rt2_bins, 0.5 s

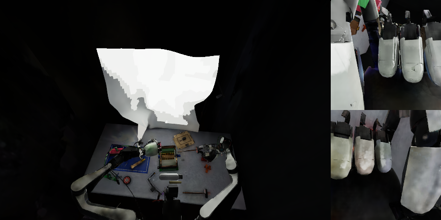R 475 -287 69, 73 52 -44, 50 2 87, 18, tips 44 94 68, 46 49 74, 26 76 6, 41 75 -7, 54 72 -21. L 459 90 204, 23 -18 -95, 0 -98 19, 11, tips 46 -89 65, 44 -51 67, 25 -71 7, 30 -78 -18, 50 -69 -22. Camera -42 23 1209, 64 -3 -77, -3 -100 1

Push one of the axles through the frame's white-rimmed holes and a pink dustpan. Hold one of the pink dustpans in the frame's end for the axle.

0 128 132 131 136 127 123 255 128 128 128 128 128 128 128 128 128 128 128 128 128 128 128 128 129 127 128 129 129 255 128 128 128 128 128 128 128 128 128 128 128 128 128 128 128
